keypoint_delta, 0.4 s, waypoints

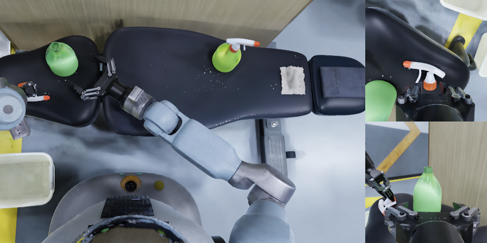R -157 921 336, -82 21 54, 55 0 83, 102. L -320 961 277, -16 89 42, -94 -1 -34, 42. Camera 986, 16 97 19, 99 -16 0

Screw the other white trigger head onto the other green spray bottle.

R500500500498500496502500504 L500507503538499514460499486
